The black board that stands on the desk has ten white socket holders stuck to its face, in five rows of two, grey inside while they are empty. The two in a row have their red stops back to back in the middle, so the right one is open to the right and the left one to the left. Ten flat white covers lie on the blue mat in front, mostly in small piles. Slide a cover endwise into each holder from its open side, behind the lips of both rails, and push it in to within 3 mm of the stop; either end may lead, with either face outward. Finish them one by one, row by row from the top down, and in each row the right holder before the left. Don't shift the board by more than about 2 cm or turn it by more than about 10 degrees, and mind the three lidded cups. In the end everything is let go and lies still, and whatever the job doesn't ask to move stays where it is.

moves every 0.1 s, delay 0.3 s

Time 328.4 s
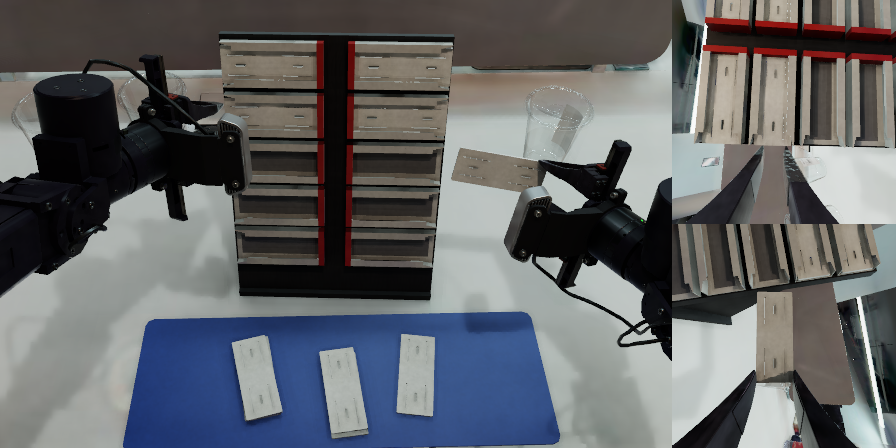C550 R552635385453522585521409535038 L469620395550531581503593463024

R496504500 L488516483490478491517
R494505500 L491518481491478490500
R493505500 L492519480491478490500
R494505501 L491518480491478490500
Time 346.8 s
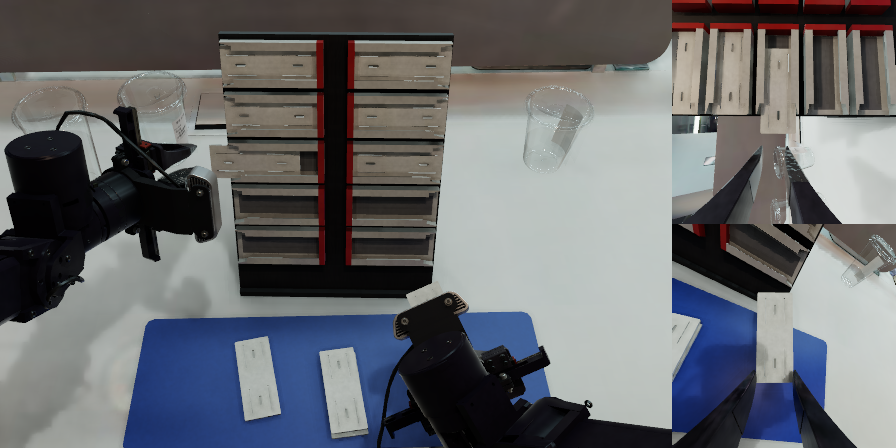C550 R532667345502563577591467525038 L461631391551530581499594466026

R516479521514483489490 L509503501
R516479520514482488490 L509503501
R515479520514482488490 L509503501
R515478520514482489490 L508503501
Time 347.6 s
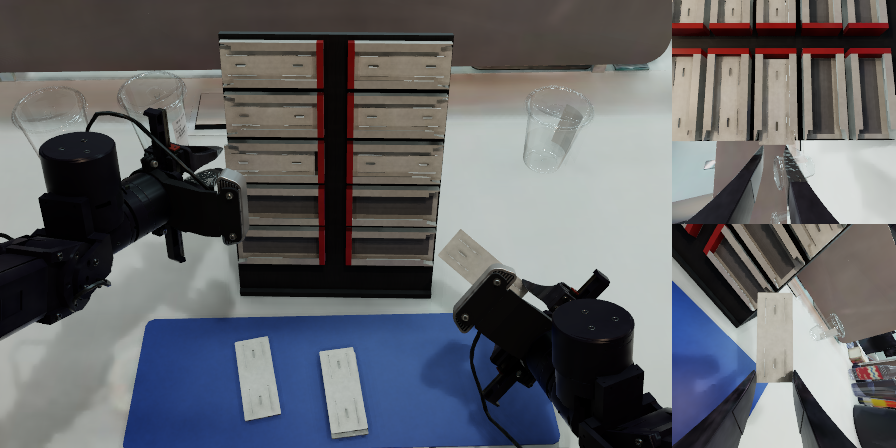C550 R548655360482541589562434542038 L468632391552530580498594466025

R504485526513484489490 L502503501
R501487523512486491490 L502503500
R499489518510488493490 L502503500
R498491511507492496490 L502503500
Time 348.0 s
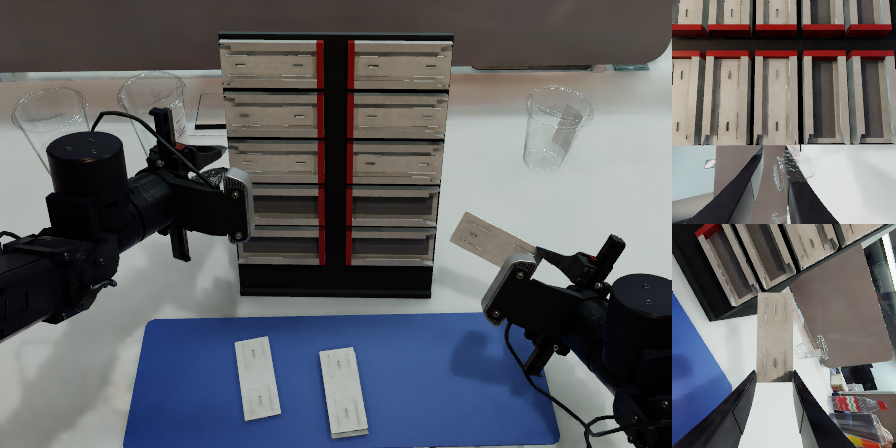C550 R552652370469532590543421543038 L469632391551530581498594466025

R498492509506493496490 L502503500
R498493510506494496490 L502502500
R500493510506494497490 L502502500
R499492509505495497490 L502502499
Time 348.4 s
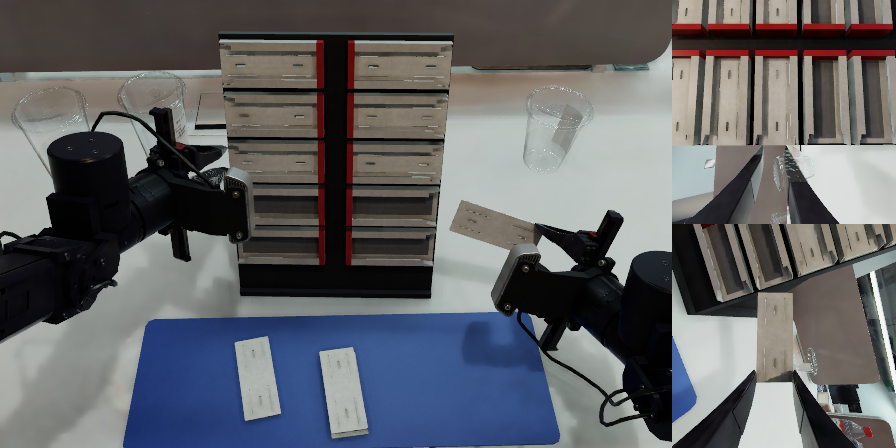C550 R553650375460527588531414540038 L469632391551530581498594467025

R499492509505495497490 L502501499
R499494508505494498490 L502500499
R499496508504495498490 L502500499
R498494505503496498490 L502500499
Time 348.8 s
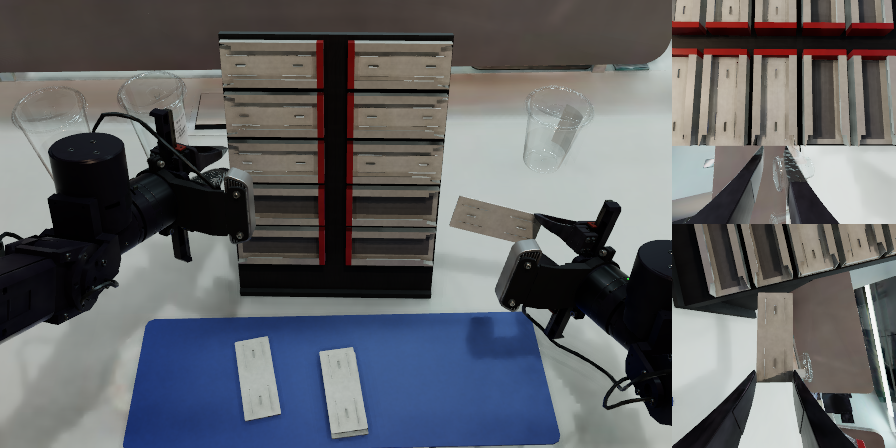C550 R553650379457524587525411538038 L469632392551530581498594466025

R498493503503497499490 L502500499
R498495501 L502500499
R498495501
R498496501 L502500499
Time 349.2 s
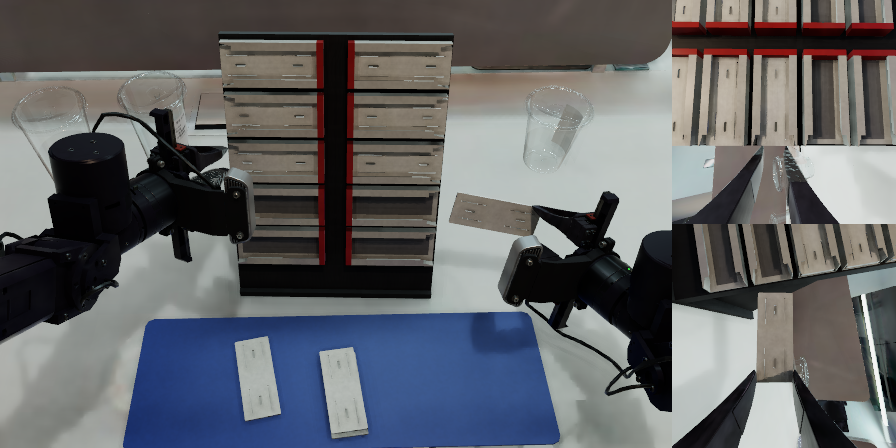C550 R553649381454523585521409536038 L469632392551530581498594466025

R498496501
R498496501
R499497501
hold
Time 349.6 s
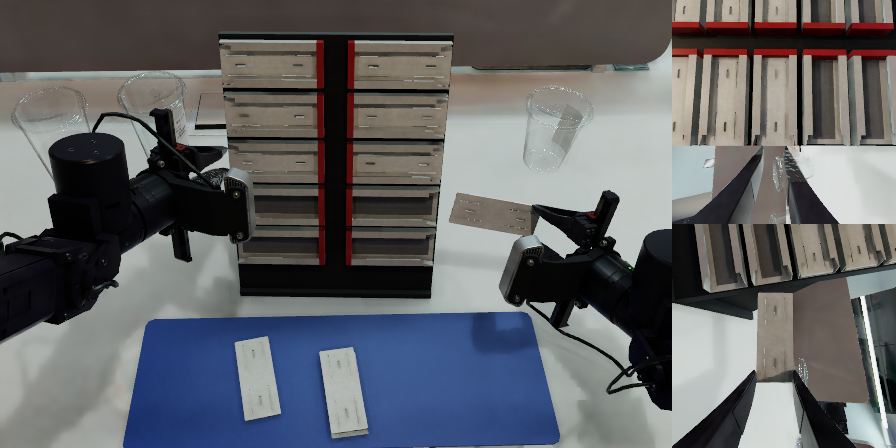C550 R553649381453523585520409536038 L469632392551530581498594466025

hold
hold
hold
R499500499 L499500498498498498500
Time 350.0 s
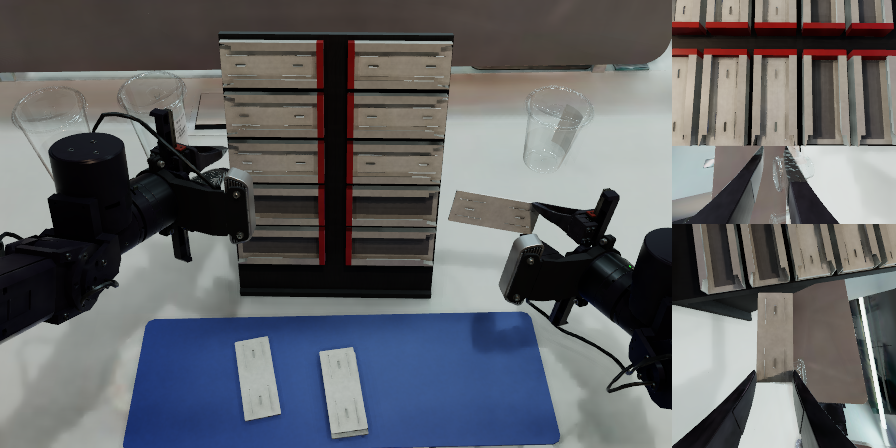C550 R553648381452522585520409535038 L469632392551530581498594466025

R498500499 L497499496496495495500
R497501499 L493499492493489492500
R497501499 L489498490491485490500
R498501499 L490501486490482489528
R498502499 L483506487490477489528
R497502500 L483512484490475490517
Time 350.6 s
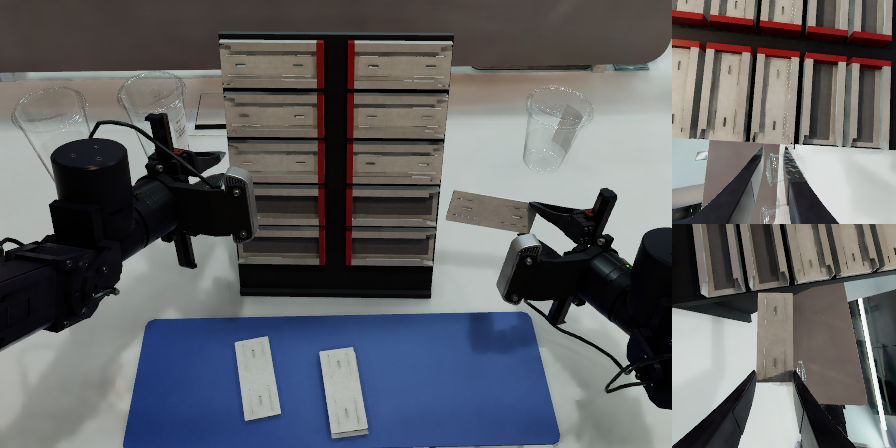C550 R552648381452521585520408535038 L470633389548531582507592461024

R495502500 L487514481490476489500
R494502501 L489513480491476489500
R495502501 L488513480491476490500
R497501502 L487514480491475490500
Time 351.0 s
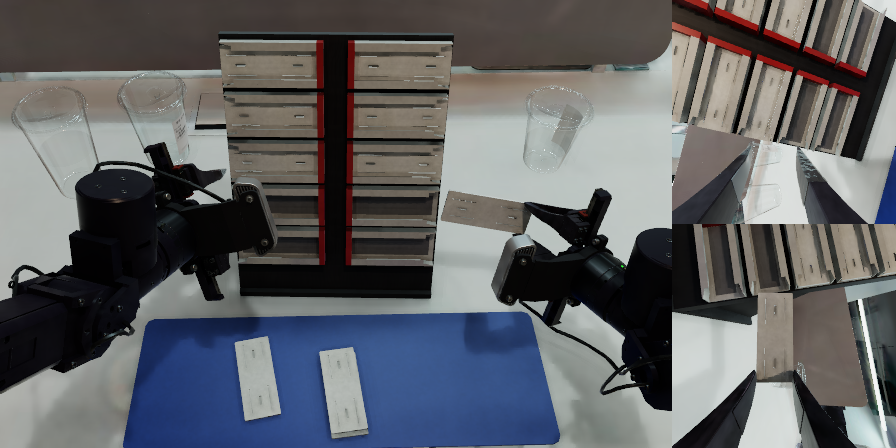C550 R550648381451521585520408535038 L471636381538537585528583451052

R498500502 L486516480491475490500
L486516479491475490500
R500501500 L487516479491475490500
R501503500 L487516479491475491500
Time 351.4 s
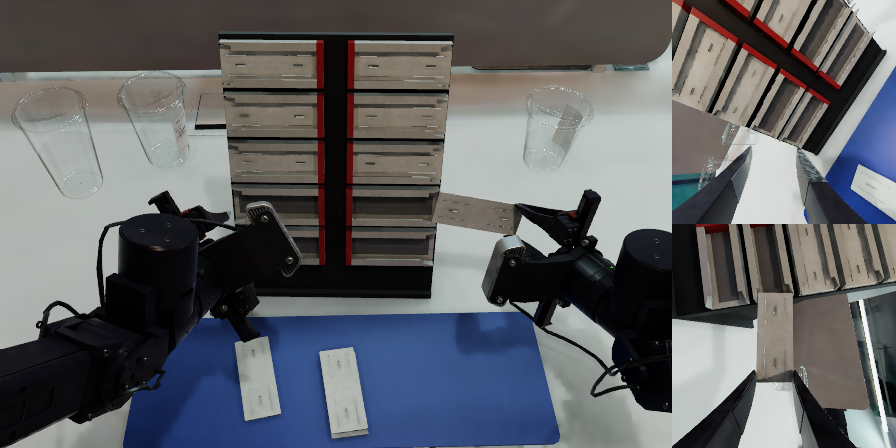C550 R548648381451522585520409535038 L473643372525544586550570449052

R501504500 L487517478491476491500
R501505499 L486517478492476491500
R501505498 L487516478492475491500
R501504499 L487517478492475491500
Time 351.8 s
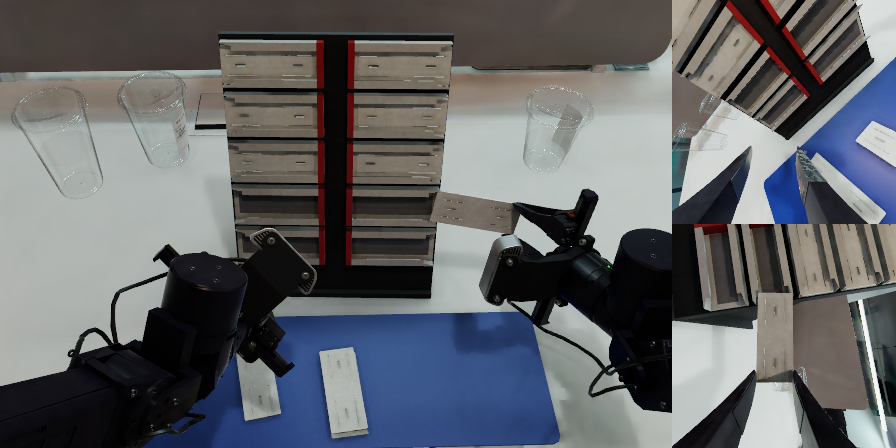C550 R547649381451521585520408535038 L474650362513554583570555454052

R500502500 L487516479492475492500
R499501500 L488516480492476492500
L488517479492476492500
R500498501499500496490 L488518480492476492500
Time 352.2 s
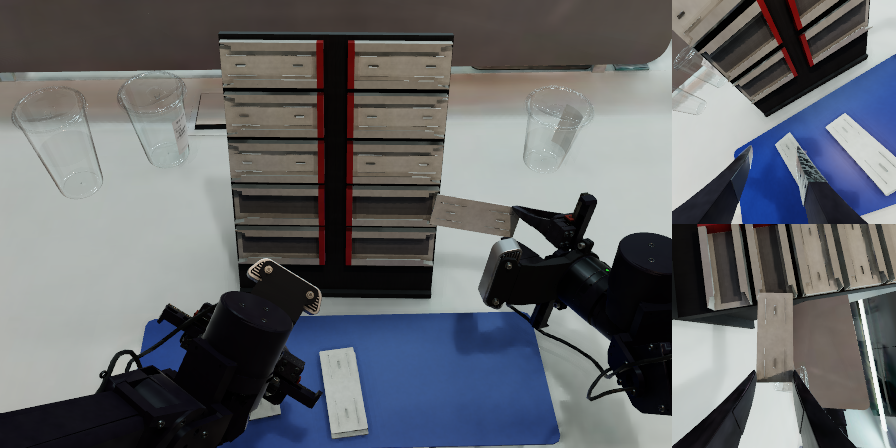C550 R547650381451521585520408535038 L475658351504564577585538464052

R500496502499499494490 L488515484493477494500
R500497501499499494490 L487509492497483497500
R501496501499499494490 L486508495498484497500
R501495501499498493490 L487508497497483497500
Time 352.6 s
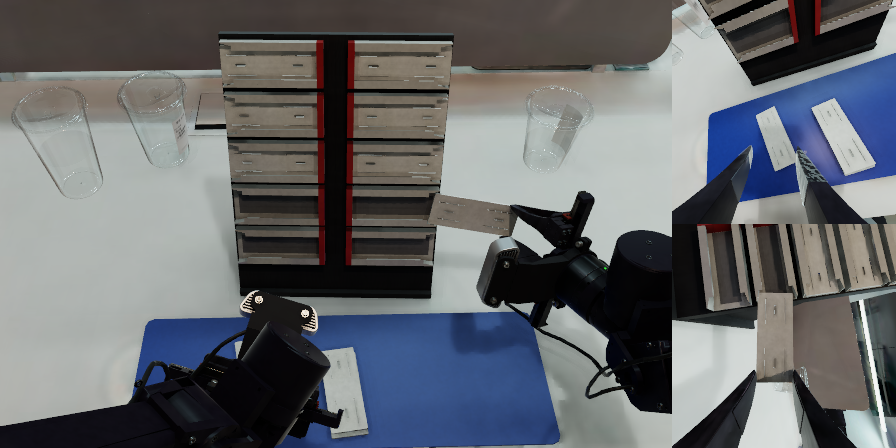C550 R547649382452523585518408535038 L476666341498574567596520481052

R501495501500498494490 L488508497496485498500
R500496500500498494490 L488507500497485497500
R500496500500499494490 L488507503497486497500
R500496500499499495490 L487507504497486498500
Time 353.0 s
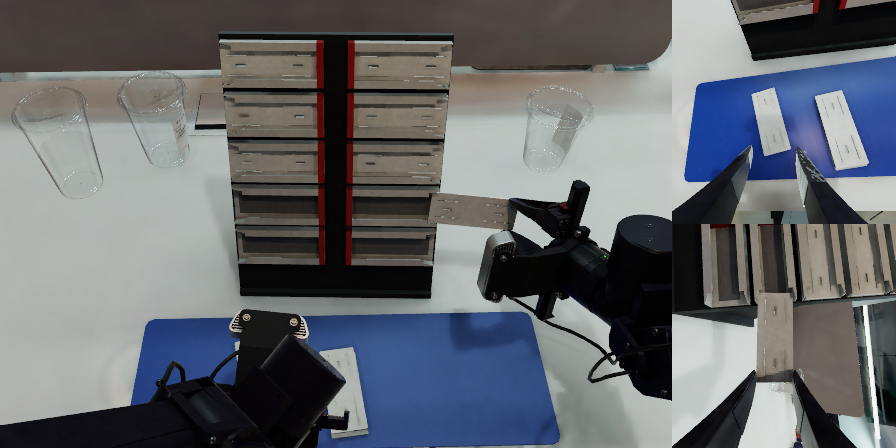C550 R547647382451526583511407536038 L476671337494580560599511495052

R501497501499499496490 L486504505498489500500
R501498500 L486504505498489500500
R501498499 L487505506498488499500
L487505506498488499500
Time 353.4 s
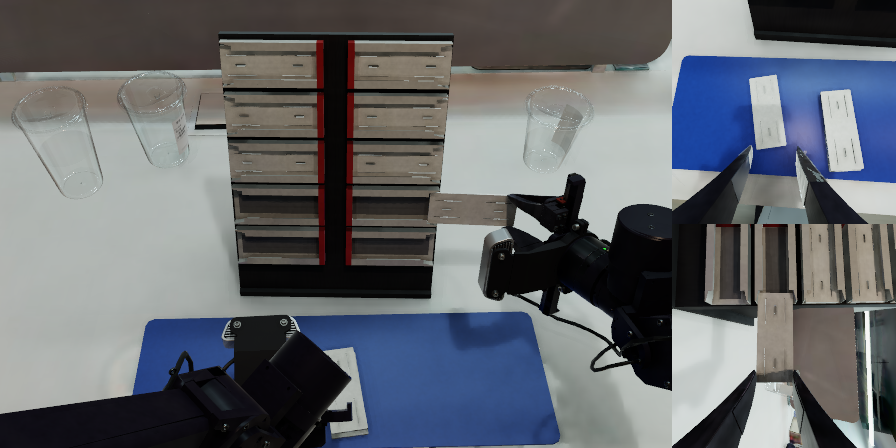C550 R546646383451529582505407536038 L476674335494585553600503507052

L486502506500491501500
L486499506502494503500
L486498507503496505500
L486498507503497505500
